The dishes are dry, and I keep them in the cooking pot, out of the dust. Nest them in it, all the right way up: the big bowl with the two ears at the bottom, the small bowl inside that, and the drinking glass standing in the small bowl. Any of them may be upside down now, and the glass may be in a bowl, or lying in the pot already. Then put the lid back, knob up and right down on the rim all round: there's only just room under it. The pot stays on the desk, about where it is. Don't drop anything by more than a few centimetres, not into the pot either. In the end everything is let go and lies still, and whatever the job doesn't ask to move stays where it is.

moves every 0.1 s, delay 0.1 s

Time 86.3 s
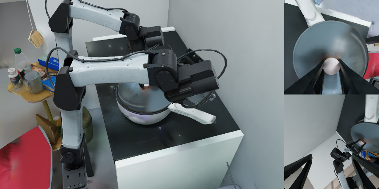C544 R534620407525535590442580485098 L506672442522591465417499445035

L499503502
L499503501
L499503501
L499503501
L499503501
L499503501
L499503501
L500502501501499501527
L500502501501499501527
L501501501501499500518
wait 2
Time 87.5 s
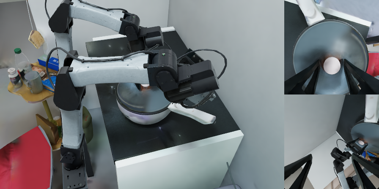C544 R534620407525535590442580485098 L505673442522591465417498444061

hold
L501494499
L501488498
L502473498
L506457497
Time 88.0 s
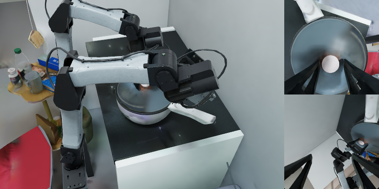C544 R534620407525535590442580485098 L504672443519592466418496443061

L503445498499501495500
L495441500499501496500
L485443502499501496500
L480444504499501494500
L482453505499501493500
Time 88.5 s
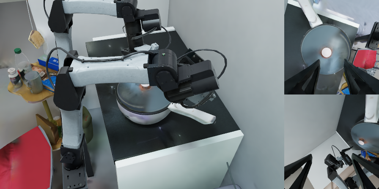C544 R534620407525535590442580485098 L499654444516593467418494443061

L487461504499501493500
L495476502499502494500
L500486500499502495500
L502490499499502496500
L502490499499502496500
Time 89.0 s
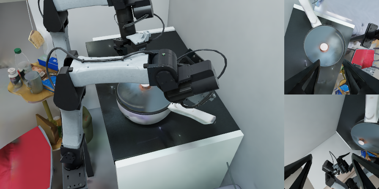C544 R534620407525535590442580485098 L494645445519592467419496442061

L502490499499502496500
L502490499499502496500
L501492499499502497500
L500494499499502498500
L500496499
L500497499
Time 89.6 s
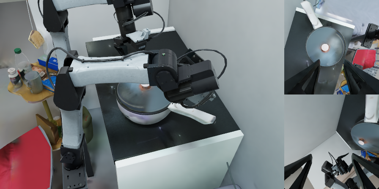C544 R534620407525535590442580485098 L494643445521592466418498443061

hold
hold
hold
hold
hold
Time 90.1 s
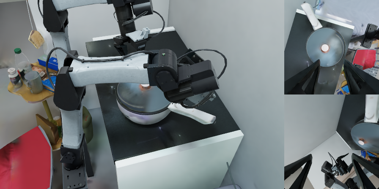C544 R534620407525535590442580485098 L494642445521591465417498444061

hold
hold
hold
hold
hold
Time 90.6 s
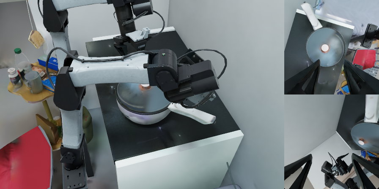C544 R534620407525535590442580485098 L494642445521591465417498444061

hold
hold
hold
hold
hold
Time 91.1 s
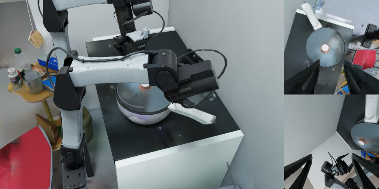C544 R534620407525535590442580485098 L494642445521591465417498444061

done
